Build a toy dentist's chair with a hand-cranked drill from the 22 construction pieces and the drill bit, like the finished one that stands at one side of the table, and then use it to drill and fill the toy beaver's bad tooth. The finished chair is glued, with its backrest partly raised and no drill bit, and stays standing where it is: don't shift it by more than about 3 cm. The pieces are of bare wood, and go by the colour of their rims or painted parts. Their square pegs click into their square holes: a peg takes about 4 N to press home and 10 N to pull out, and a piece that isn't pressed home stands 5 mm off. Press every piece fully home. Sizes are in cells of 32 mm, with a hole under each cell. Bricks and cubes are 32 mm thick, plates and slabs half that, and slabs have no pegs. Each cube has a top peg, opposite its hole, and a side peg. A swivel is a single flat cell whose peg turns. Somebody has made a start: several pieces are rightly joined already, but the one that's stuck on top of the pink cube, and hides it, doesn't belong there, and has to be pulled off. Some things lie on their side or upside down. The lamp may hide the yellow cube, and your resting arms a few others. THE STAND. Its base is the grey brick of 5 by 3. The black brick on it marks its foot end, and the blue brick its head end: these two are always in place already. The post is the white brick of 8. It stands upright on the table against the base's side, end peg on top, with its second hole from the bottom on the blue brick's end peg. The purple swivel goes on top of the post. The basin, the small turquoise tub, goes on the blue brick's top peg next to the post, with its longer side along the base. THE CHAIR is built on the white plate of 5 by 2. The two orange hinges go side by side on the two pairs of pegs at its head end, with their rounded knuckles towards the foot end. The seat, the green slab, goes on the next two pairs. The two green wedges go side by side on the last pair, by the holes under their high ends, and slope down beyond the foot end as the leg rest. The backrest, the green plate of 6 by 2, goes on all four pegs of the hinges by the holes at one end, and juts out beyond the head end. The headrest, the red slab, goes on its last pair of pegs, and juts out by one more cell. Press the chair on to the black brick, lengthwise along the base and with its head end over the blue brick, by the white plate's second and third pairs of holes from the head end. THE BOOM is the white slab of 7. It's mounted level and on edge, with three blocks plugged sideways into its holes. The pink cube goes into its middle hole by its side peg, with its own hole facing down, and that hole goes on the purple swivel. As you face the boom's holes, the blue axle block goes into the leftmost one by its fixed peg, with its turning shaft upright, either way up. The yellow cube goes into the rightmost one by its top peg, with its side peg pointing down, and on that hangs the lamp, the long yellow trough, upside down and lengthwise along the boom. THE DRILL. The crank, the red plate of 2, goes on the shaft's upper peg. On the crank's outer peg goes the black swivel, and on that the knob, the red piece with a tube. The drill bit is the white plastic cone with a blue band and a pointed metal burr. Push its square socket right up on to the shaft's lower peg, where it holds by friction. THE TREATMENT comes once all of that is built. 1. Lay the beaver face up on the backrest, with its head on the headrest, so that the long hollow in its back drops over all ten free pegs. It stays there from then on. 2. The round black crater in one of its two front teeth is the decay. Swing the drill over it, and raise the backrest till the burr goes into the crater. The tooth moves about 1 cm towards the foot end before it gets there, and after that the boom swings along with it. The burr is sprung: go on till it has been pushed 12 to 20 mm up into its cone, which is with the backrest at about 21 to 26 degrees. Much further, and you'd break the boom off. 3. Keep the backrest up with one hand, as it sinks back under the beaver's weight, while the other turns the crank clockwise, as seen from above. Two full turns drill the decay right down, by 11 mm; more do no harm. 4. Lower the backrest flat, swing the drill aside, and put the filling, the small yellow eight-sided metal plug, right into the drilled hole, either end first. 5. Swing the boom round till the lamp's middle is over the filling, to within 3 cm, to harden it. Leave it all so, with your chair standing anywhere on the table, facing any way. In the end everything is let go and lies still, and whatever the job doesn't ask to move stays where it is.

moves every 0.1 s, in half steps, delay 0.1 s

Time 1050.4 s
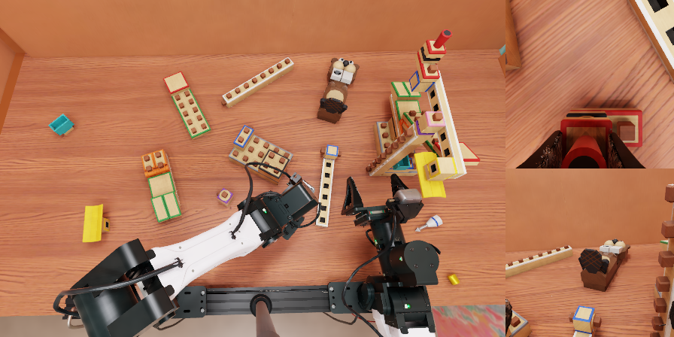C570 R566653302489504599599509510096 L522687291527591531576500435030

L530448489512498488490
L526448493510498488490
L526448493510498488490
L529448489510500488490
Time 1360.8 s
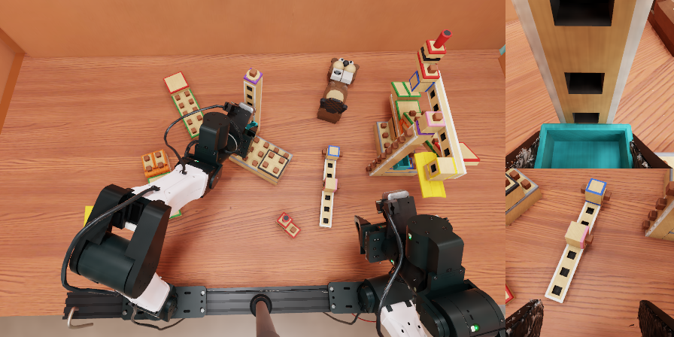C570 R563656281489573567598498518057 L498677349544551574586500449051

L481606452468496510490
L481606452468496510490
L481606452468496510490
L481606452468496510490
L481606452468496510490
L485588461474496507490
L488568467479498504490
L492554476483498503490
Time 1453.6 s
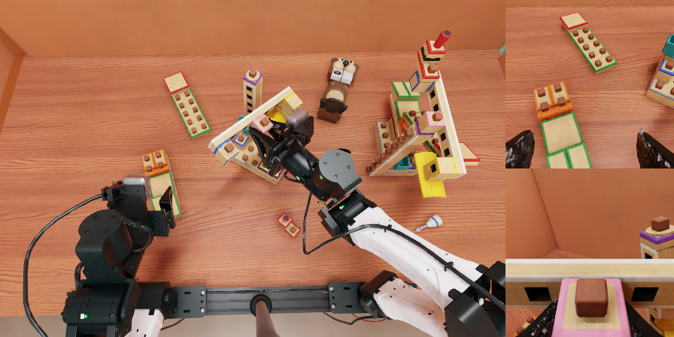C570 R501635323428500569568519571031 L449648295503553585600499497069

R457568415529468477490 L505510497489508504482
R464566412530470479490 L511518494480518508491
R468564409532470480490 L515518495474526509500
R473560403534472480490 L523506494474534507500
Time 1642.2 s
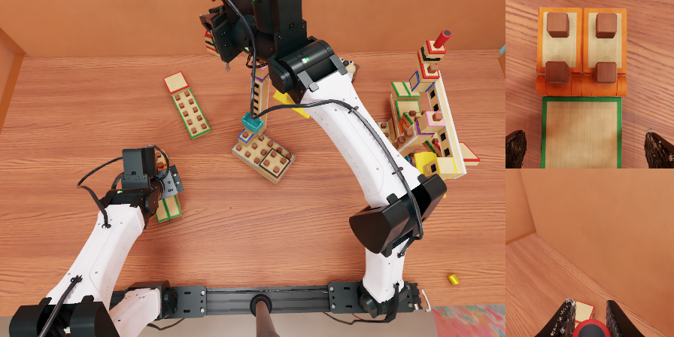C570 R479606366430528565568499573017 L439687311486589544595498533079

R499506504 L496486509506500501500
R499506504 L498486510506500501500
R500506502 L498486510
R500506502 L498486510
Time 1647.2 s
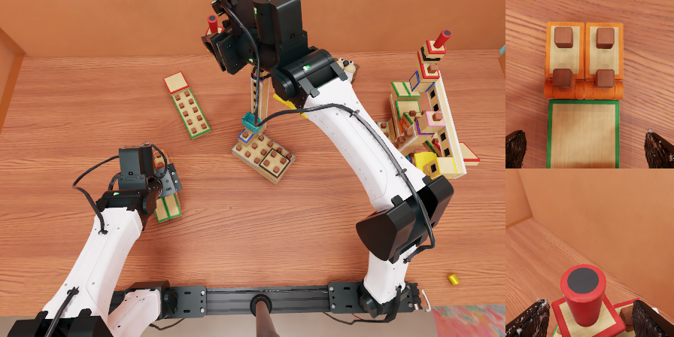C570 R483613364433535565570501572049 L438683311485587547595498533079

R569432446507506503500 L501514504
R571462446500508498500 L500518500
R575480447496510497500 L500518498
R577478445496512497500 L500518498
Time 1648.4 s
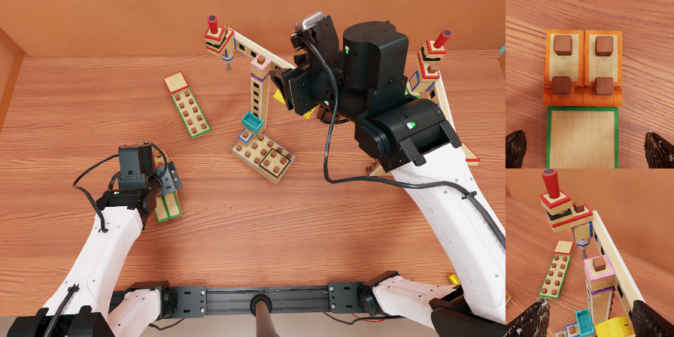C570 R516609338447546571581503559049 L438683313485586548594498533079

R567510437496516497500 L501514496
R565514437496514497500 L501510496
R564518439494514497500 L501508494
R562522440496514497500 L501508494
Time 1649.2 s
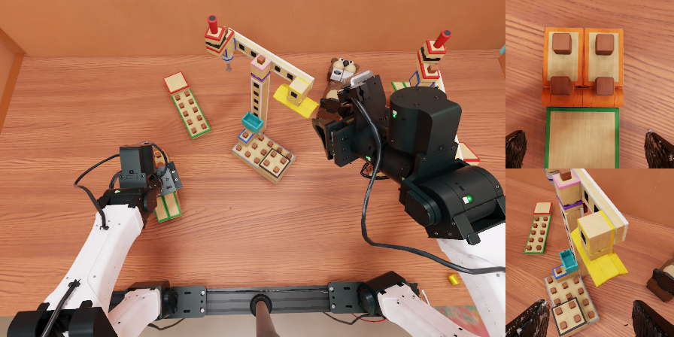C570 R535618318460556572588503547049 L438684313485587547594498533079

R554538441494514497500 L501508494
R551540443494514497500 L501508494
R550544442494514497500 L501508494
R547546444495514495500 L501508494
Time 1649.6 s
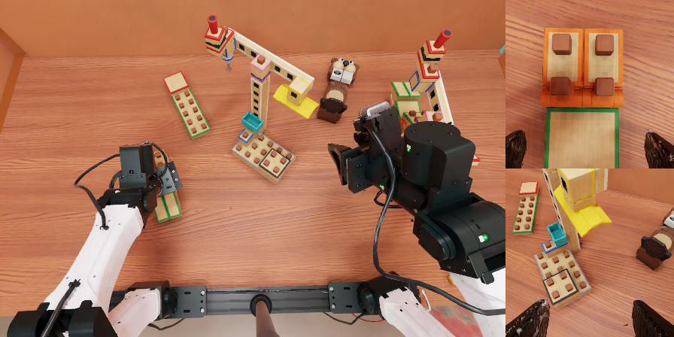C570 R543625308466560572591503540049 L438684313485587547594498533079

R547550446493514495500 L501506494
R546552448493514495500 L503504496
R544552449494514497500
R540554449494514497500
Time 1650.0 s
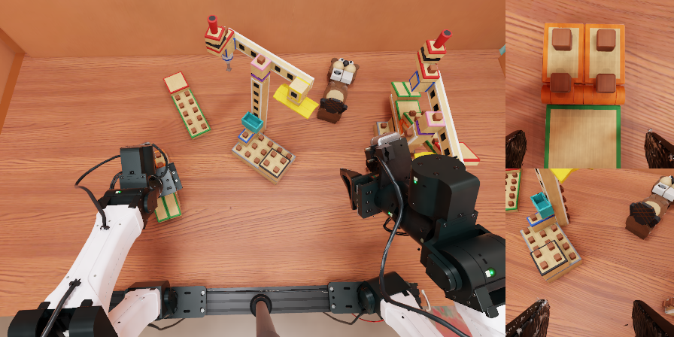C570 R550633299473565571594502534049 L438685312485587547594498533079

R540558449493514495500
R537560452493514495500
R537556456495514495500
R532550461496512497500
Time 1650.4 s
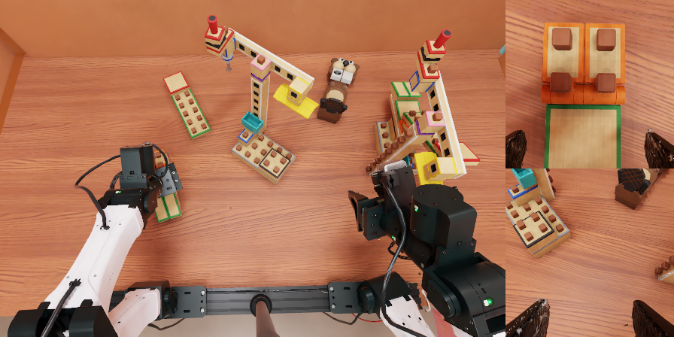C570 R556643291479569570596501528049 L438685312485587547594498533079

R527544466496510497500
R521534473496508497500
R516530479498506498500
R515526483500506498500
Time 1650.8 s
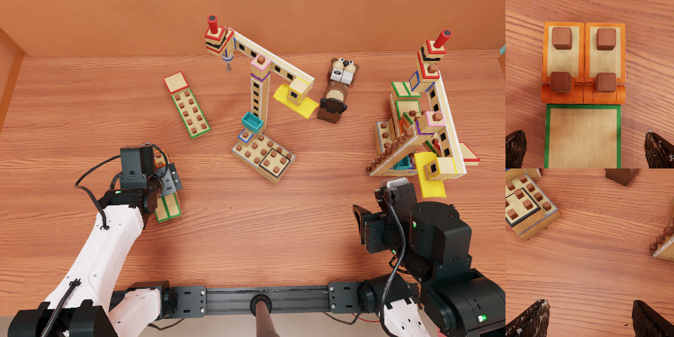C570 R560650285483571568597500523049 L438685312485587547594498533079

R513524484500506498500
R513520486
R510518488498506500500
R510518488
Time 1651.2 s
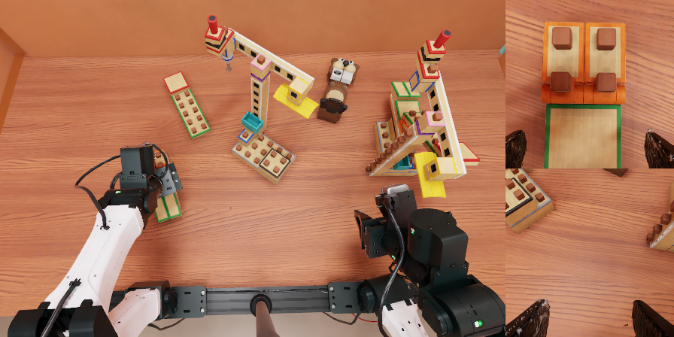C570 R561653283486572568598500521049 L438685312485587547594498533079

R508516489
R508516487500504498500
R504512491
R505508495
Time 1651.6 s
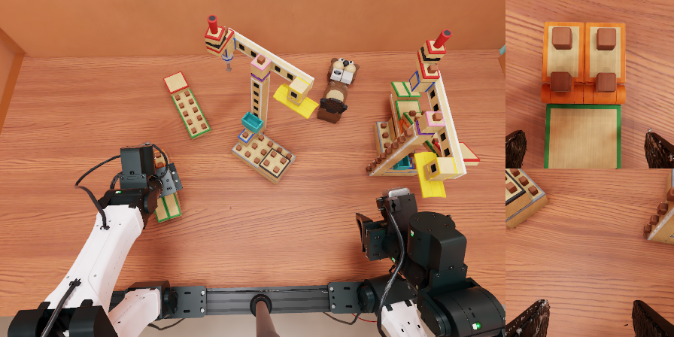C570 R563655282488573567598500518049 L438685312485587547594498533079

R501506496
R501506496
R501506496
R499504496
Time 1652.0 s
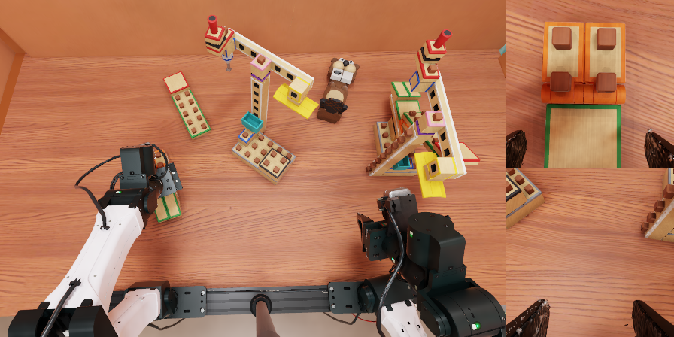C570 R563655282489573567599499517049 L438685312485587547594498533079

R499504496
R499504496
R499504496
R499504496
R499504496
R499504496
R499504496
R499504496
R499504496
R499504496
R499504496
R499504496
R498504498
R498502498
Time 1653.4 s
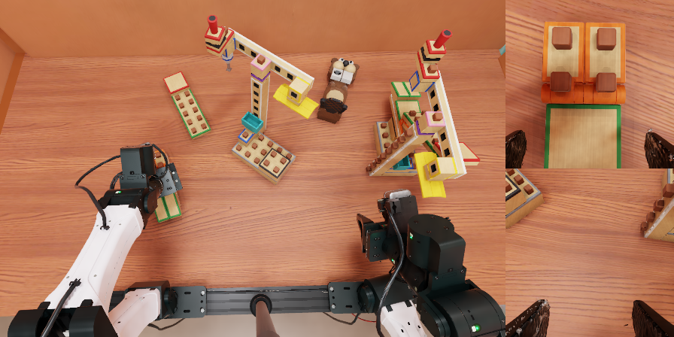C570 R563656282489573568599499517049 L438685312485587547594498533079

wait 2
L494528501496500499500
L492550500494502501500
L492554499492502500500
L491546502492502500500
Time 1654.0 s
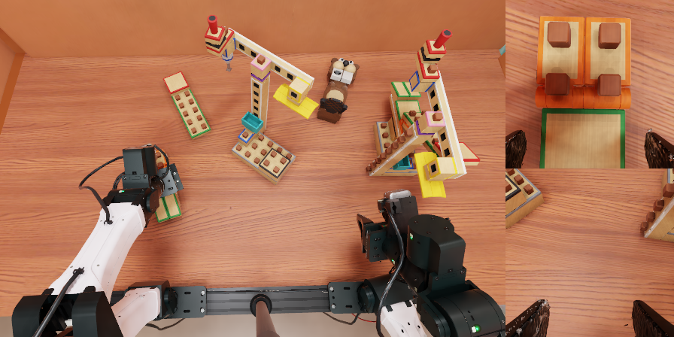C570 R563656282489573568599499517049 L438690312485588545594499533079

L491534515
L493526513
L493520513500504500500
L493514515
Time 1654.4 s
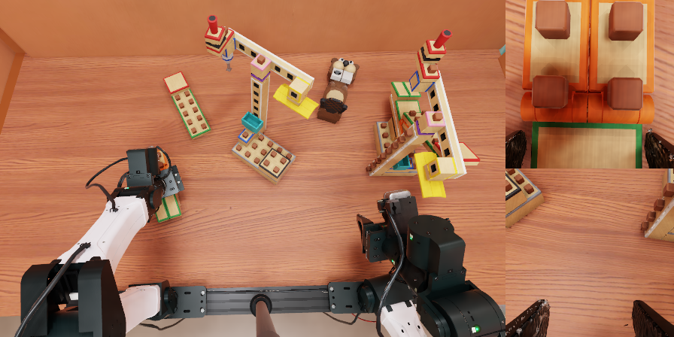C570 R563656281489573568599499517049 L436695314485589543594500534079

L493514517502504500500
L495512515
L497506518504504501500
L496502520506504501500
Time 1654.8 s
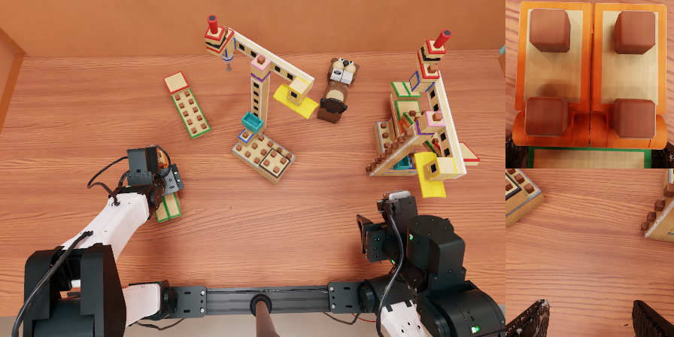C570 R563656281489573568598499518049 L435698316484588544594500534079

L496498522506504501500
L497500516
L498498512
L498496512
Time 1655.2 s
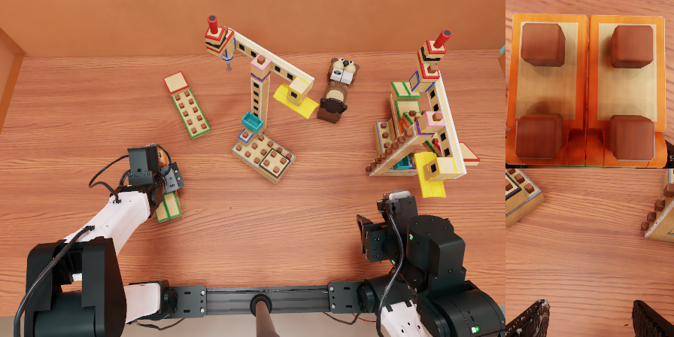C570 R563656281489573568598499518049 L435698318484588545594500534079

L497494514
L497494514
L497494514
L497492514
L497492514
L498492512
L498492512
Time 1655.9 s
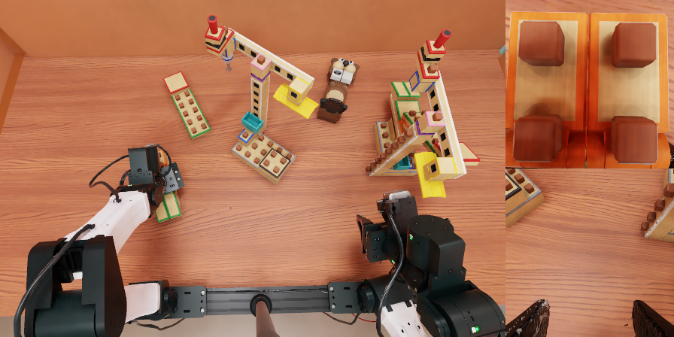C570 R563656281489573568598499518049 L435699318484588545594500533079

L498492512
L498492512
L498492512
L500492512
L500492510
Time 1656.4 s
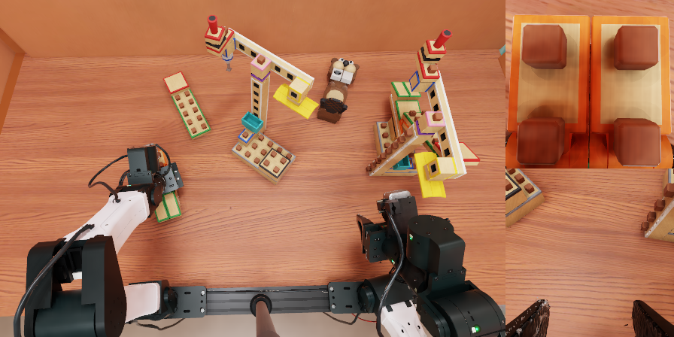C570 R563656281489573568598499518049 L435699318484588545595500533079

L500492510
L500492512
L500492510
L500492510
L500490510
L500492510
L500492510
L500490510
L500492510
L500492510
L500492510
L500490510
L500490510
L500492510
L500492510
L500492510
L500492510
L500492510
L500492508
L499494506
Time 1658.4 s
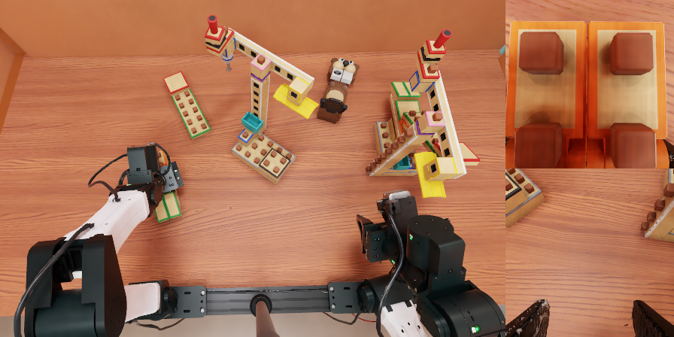C570 R563656281489573568598499518049 L435698319485587546595500532079

hold
hold
L500498502502500498460
L500498502502500498460
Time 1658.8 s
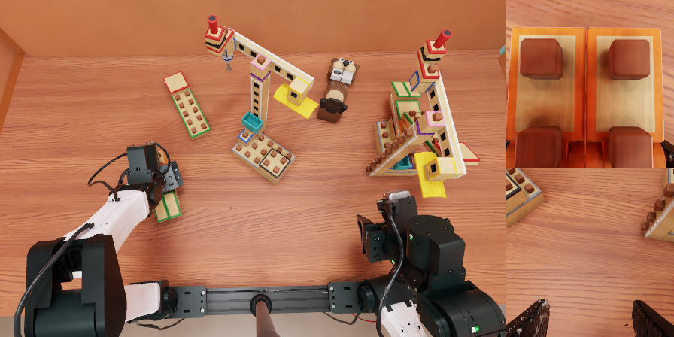C570 R563656281489573568598499518049 L435698319485587546595500532071

L500498502500500500460
L500498502500500500460
L500498502500500500460
hold
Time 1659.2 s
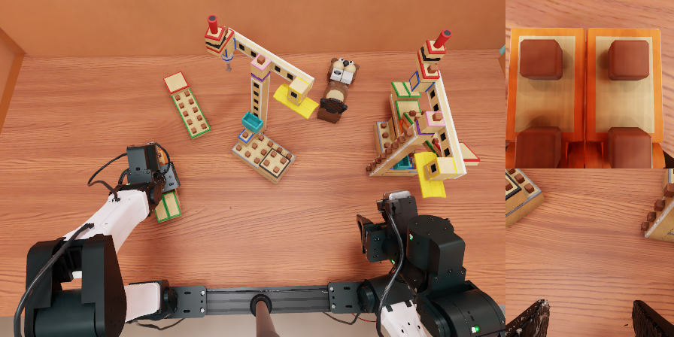C570 R563656281489573568598499518049 L435698319485587546595499532063

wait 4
L499486508506500501490
L497472516508498501490
R498496502501504504500 L503456517508498500490
R497490506500510508500 L507442518506496499490
R494480511503522517500 L530430522505488495490
R495468517506532522500 L551422530504482491490
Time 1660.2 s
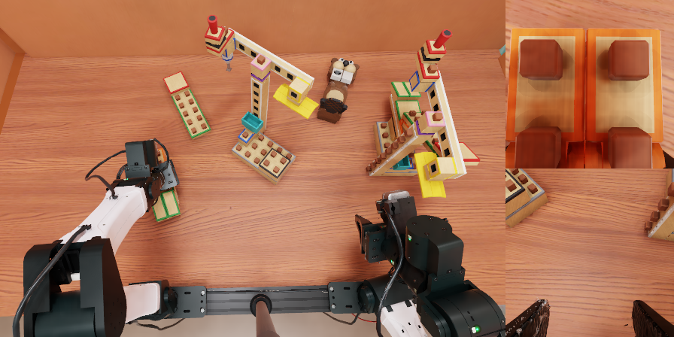C570 R562656281487573568598501517049 L435695319485589543595500533063

R501468518507532520500 L547436531508482491490
R504460521510534520500 L548438527507476493490
R500452522512536523500 L552444514501472494490
R496448522514534525500 L561444513499470494490
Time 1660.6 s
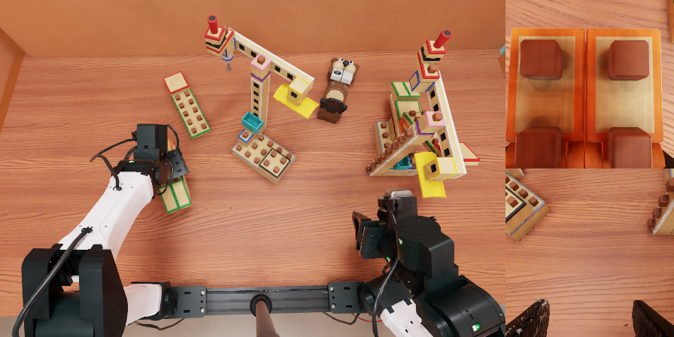C570 R560654282488571569599509507049 L445687322488591539593496537063

R498450524513536527500 L563444514501468496490
R500452524515538529500 L562448507500464498490
R496452522513536529500 L562450504500464500490
R494460523513536531500 L564454508504464501490
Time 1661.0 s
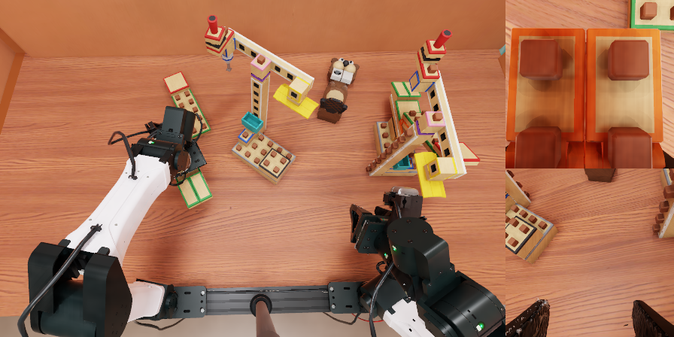C570 R558650284489567573598521496049 L457678322487594532588496547063

R491466527514536531500 L568458509504464503490
R489474524514534531500 L566464508505464505490
R490488522513532531500 L570466507507464507490
R490502522511532530500 L571468503508464510490
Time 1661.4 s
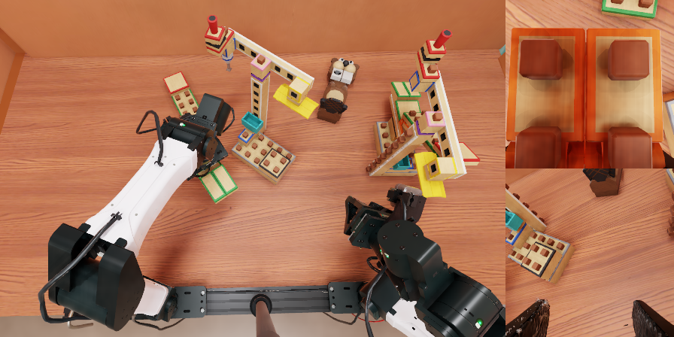C570 R554646287487560579592537487049 L469673322483595526582498557063

R488514518509530528500 L571470503510466510490
R487514516509528528500 L569472499514466511490
R489514516509528530500 L570472495516466511490
R491512515509528530500 L567472490518468512490
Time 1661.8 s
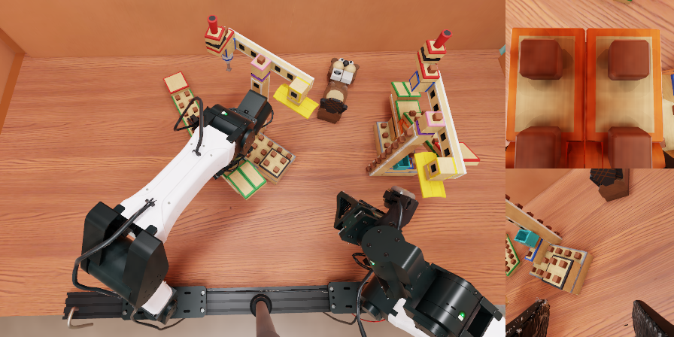C570 R550648289485554583583552481049 L483669321477594523574502567063

R490514510507528530500 L569472491520470512490
R488512510508526532500 L570472487522470512490
R488510510509526530500 L565476488524474513490
R489514506508526534500 L569484501524476511490
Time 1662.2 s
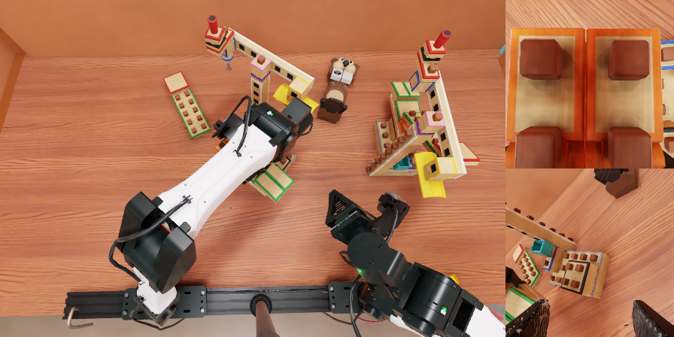C570 R546650290484548586572566477049 L496665317470592523567503574063

R485514503509526538500 L571490513524480511490
R493512505507524530500 L553496520521484508490
R493510503508524534500 L546512527515488507490
R489512502509524540500 L542522534511492508490
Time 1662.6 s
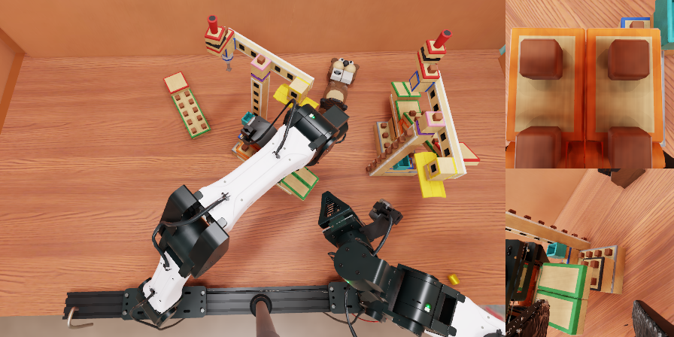C570 R542653290482542589557578474049 L508665318465590526561501579063

R480520500508522542500 L540534536509494508490
R478522500506522542500 L532542526506498509490
R466532508504520531500 L518534514505500507490
R456540516504518521500 L509522508507500507490
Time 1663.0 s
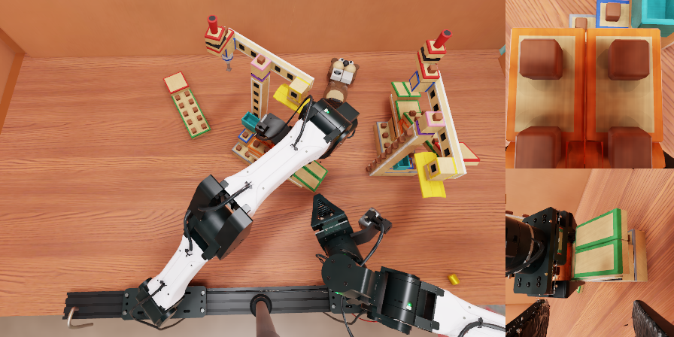C570 R535655289478535591536590475049 L514672324463590524558502581063

R473534515502514509500 L505508505509500506490
R477542514500510500500 L504506501507500505490
R475536516502508500500 L502506500507500505490
R473544515501506496500 L500506500507500507490
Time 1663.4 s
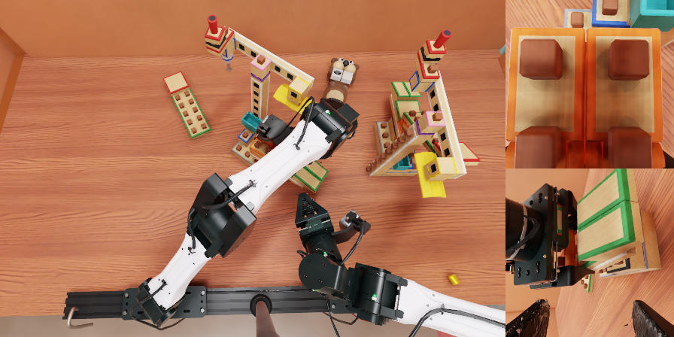C570 R528661291479532592527593474049 L515674324464590525558501581063

R482546511501506494500 L498506498507500507490
R488538508501506496500 L498506498505500507490
R495530507501506496500 L497506495504502509490
R497524507503506496500 L497506495504502509490
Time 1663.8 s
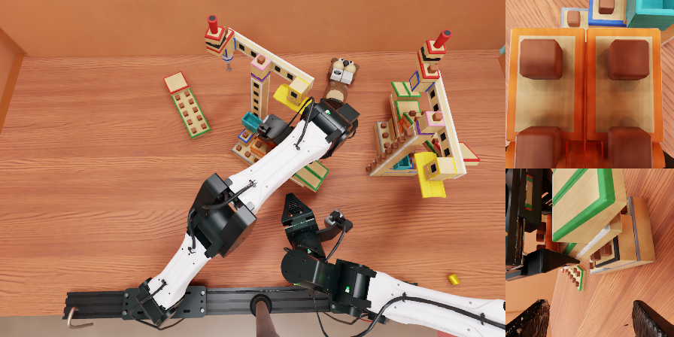C570 R523668293480533592529592473049 L515674325464590525558500582063

R499518508502506498500 L497506495504502509490
R501518504503506496500 L497506495504500509490
R503516505 L497506495504500509490
R503516505 L496506497505500507490
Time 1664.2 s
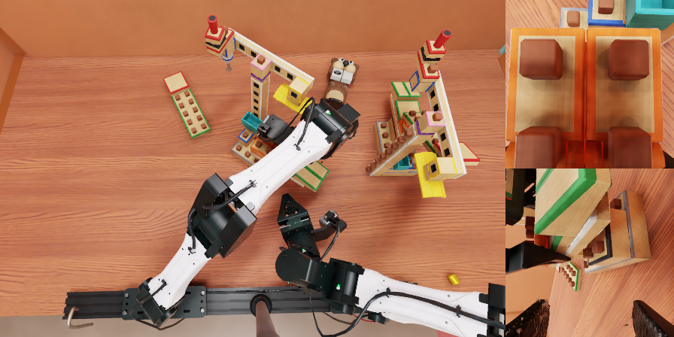C570 R521672293480533592528592473049 L515674325464590526558500581063

R503518505 L496506499505500507490
R505512505 L493506497504500509490
R507508503 L493506497502500509490
R507502503 L493506497502500509490
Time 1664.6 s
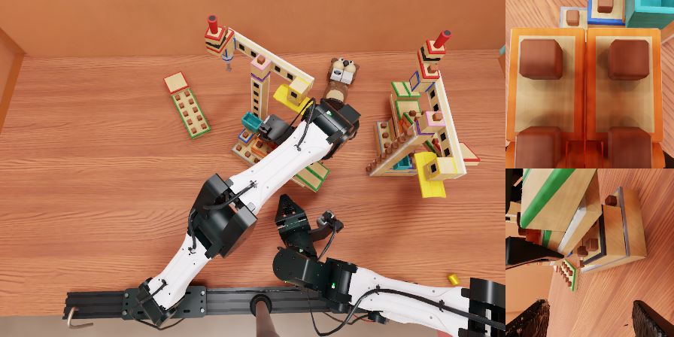C570 R520674294480533592529592473049 L516674325464590526558500581063

R507502503 L494506497503502507490
R507502503 L494506497503502507490
R507502503 L493506495502500509490
R507500503 L493504495502500509490
